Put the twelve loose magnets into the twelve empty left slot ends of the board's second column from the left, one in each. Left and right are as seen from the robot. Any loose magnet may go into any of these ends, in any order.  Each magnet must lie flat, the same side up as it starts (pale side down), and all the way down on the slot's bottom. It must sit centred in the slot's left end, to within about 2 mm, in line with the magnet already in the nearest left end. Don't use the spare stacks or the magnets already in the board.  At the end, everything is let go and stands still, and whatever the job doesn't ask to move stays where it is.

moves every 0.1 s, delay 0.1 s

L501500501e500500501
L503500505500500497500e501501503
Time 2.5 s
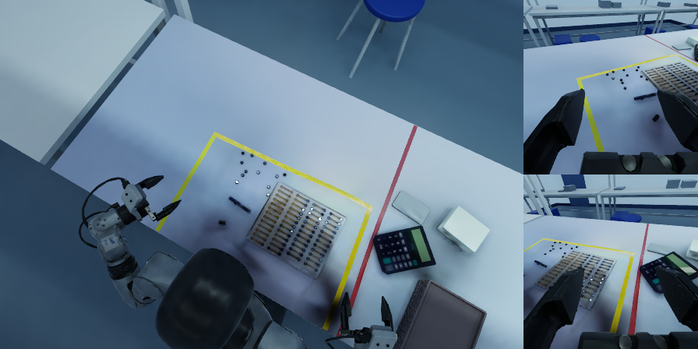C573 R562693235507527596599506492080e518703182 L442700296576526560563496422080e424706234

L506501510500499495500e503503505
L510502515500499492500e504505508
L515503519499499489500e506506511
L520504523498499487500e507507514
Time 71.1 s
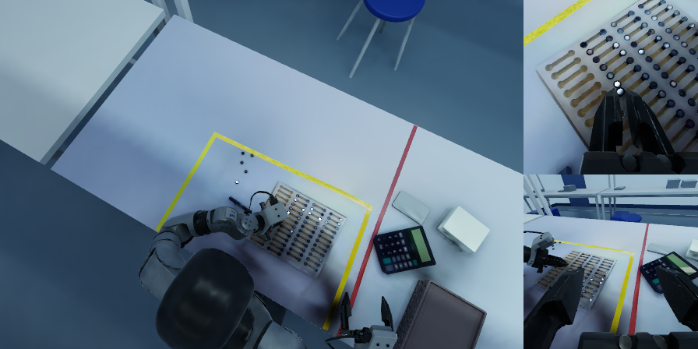C573 R562693235507527596599506492080e518703182 L516737282566571524536499407009e446706273

L504506495
L503505497
L501505497
L501504496
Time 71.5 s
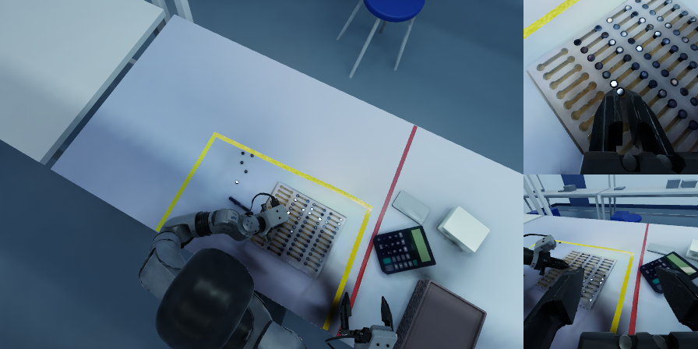C573 R562693235507527596599506492080e518703182 L517739282566571524535499406009e446707272

L501504496
L501503497
L501502497
L501501497
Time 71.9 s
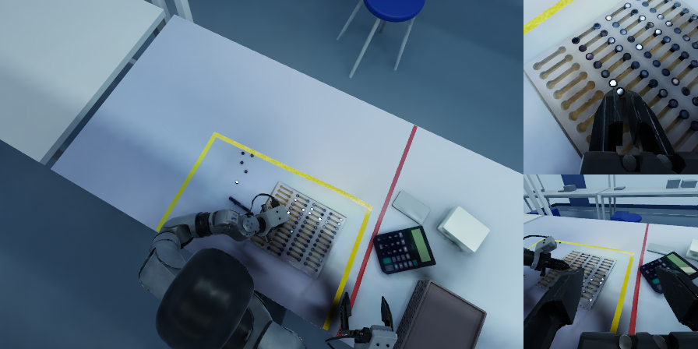C573 R562693235507527596599506492080e518703182 L517739281566571524535499406009e446707272

L501501497
L501501497
L501500497
hold
hold
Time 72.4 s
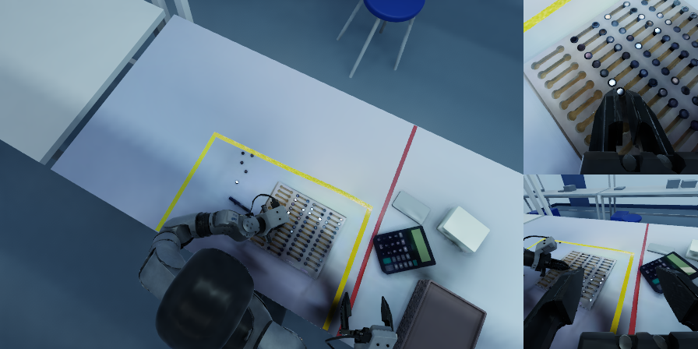C573 R562693235507527596599506492080e518703182 L517740281566571523534499406009e446707272

L500500499500501500513
L500500499500500500513
L500500499500500500508
hold
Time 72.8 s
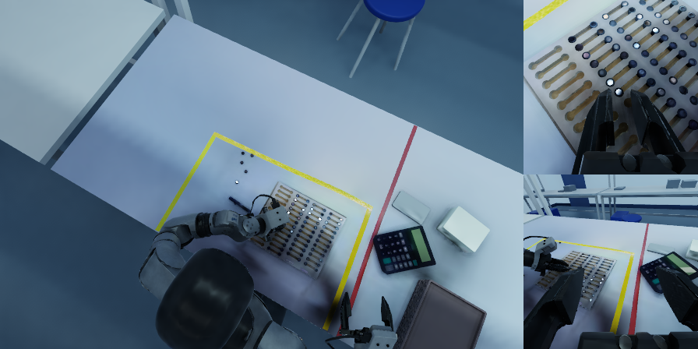C573 R562693235507527596599506492080e518703182 L517740281566571523534499406021e446707272

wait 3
L500499500
L500495500
L500491500
L493487511500496500500
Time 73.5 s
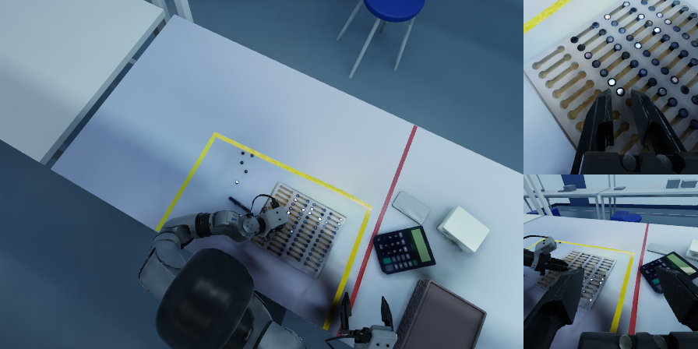C573 R562693235507527596599506492080e518703182 L517739281566571524534500406021e445707272

L487484520499491499500
L473487540499483499500
L462493553499478499500
L456497563500475499500
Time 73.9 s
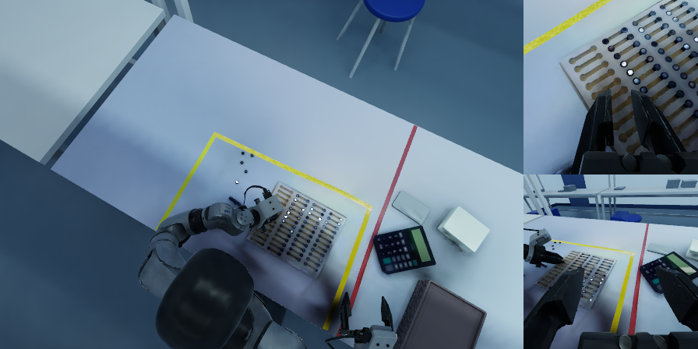C573 R562693235507527596599506492080e518703182 L510735290561572533547501412021e442706273

L457498566499474498500
L459501563499475498500
L461504558499477498500
L470505543500482499500
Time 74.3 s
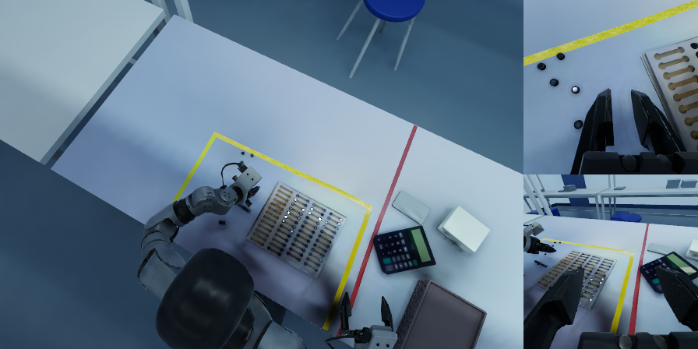C573 R562693235507527596599506492080e518703182 L496736311550572549571500429021e435703273

L477505533500487500500
L486505521501492500500
L491505514501494500500
L496503509502496499500
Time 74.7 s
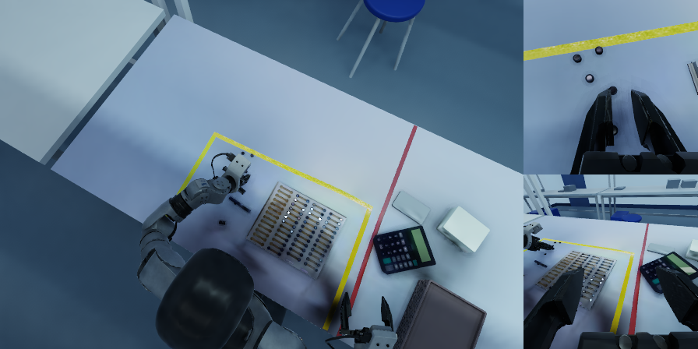C573 R562693235507527596599506492080e518703182 L490738320543572555580499440021e434702274

L497505505
L498505504
L498504503
L498503503
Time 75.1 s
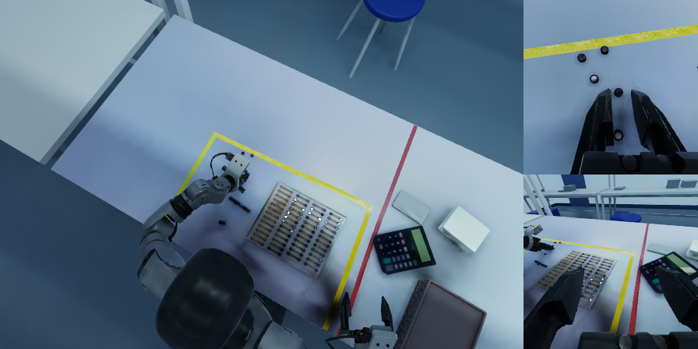C573 R562693235507527596599506492080e518703182 L489740321542571556581499441021e434702273

L498503503
L499502503
L499501502
L498500502
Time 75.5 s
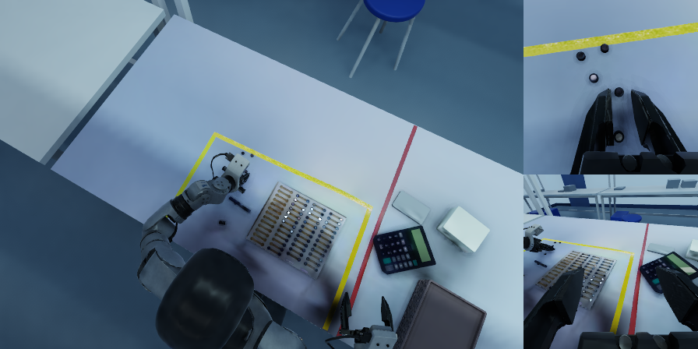C573 R562693235507527596599506492080e518703182 L489741321542571556581499441021e434703273

L498500503
L499499503
L499499503
L499499502
L499499502
L499499502
L499499502
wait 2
L500499501500500500485
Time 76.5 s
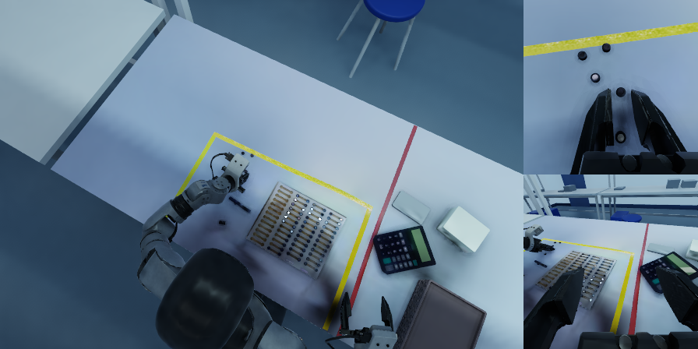C573 R562693235507527596599506492080e518703182 L489741322542571557581499442021e434703273

L500499500500500500485
L500500500500500500494
hold
hold
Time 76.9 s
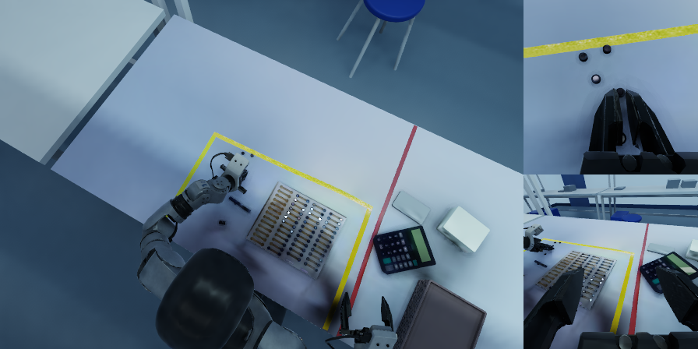C573 R562693235507527596599506492080e518703182 L489741322542571557581499442009e434703273

hold
L500496499
L500492499
L507487489500505500500
L515484479499510499500
L527486459499518499500
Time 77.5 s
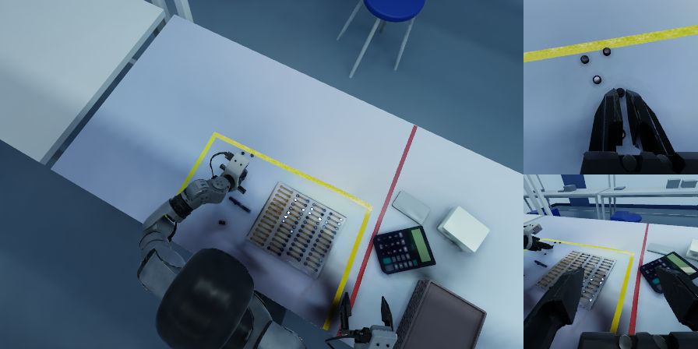C573 R562693235507527596599506492080e518703182 L489738321542571556580500440009e434702274

L536490443499523500500
L542495431499526500500
L544500426498527500500
L541503429499526500500
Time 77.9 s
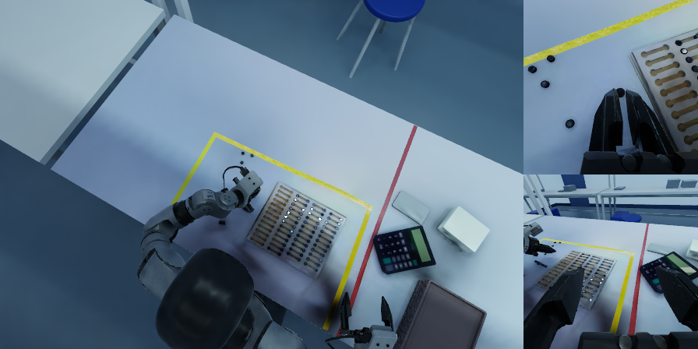C573 R562693235507527596599506492080e518703182 L501735303556571544562500421009e436704273

L539504433499526500500
L529506447500520501500
L521507460500515501500
L512507474500510501500
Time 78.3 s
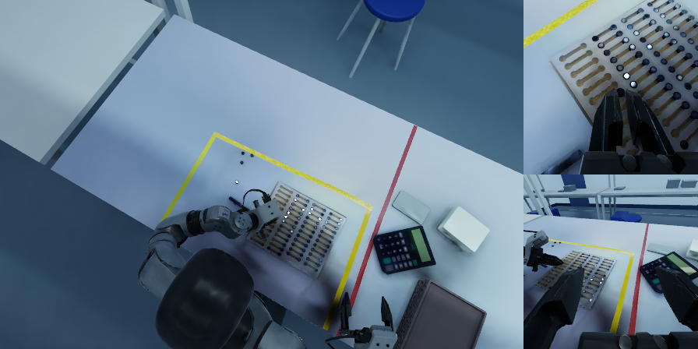C573 R562693235507527596599506492080e518703182 L513736283565571526538499408009e442706272

L508507482500507500500
L505507489499503500500
L504506493
L502506495
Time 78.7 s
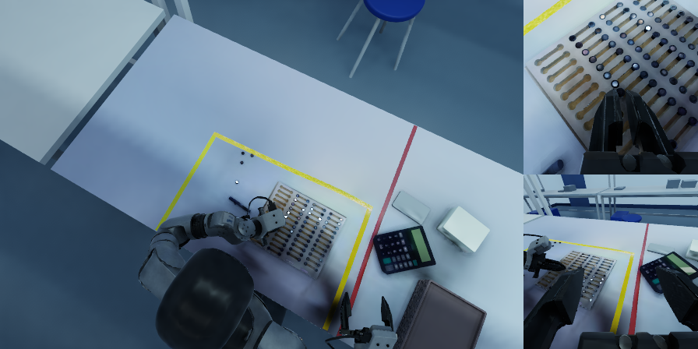C573 R562693235507527596599506492080e518703182 L515738279566571523532500405009e444707271

L502506495
L501505495
L501505495
L501504494
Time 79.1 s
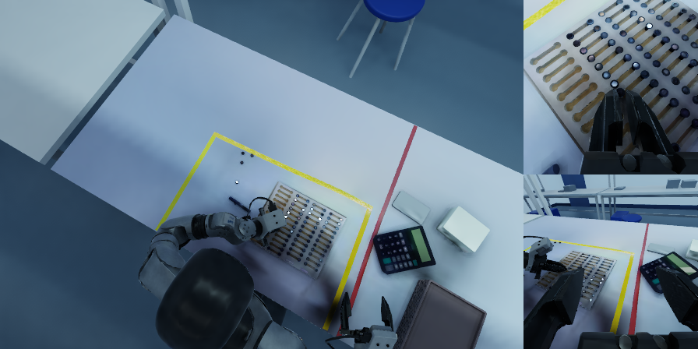C573 R562693235507527596599506492080e518703182 L515739279567571522532500405009e444707271

L501503495
L501502495
L501502495
L501502495
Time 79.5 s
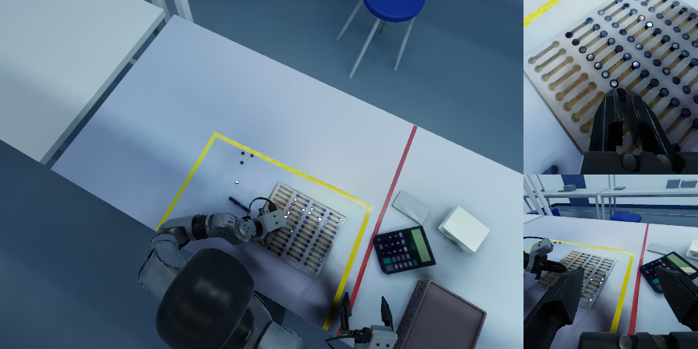C573 R562693235507527596599506492080e518703182 L515739278567571522532500405009e444707271

L500501496
L500500497
L500500498
hold
hold
L501500499
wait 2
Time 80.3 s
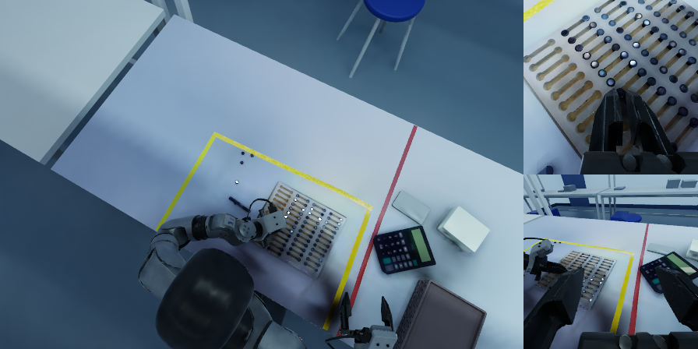C573 R562693235507527596599506492080e518703182 L515740277567571521531499405009e444707271

hold
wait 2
L501500501500500500513
L501500501500500500513
L501500501500500500508
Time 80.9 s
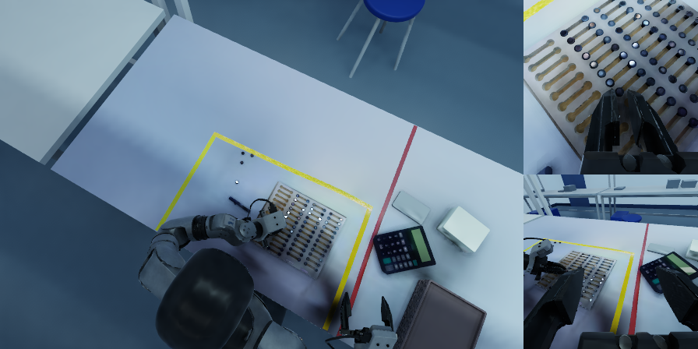C573 R562693235507527596599506492080e518703182 L515740277567571521531499405017e444707271

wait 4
L500499500
L500495500
L500491500
L491487509500495500500
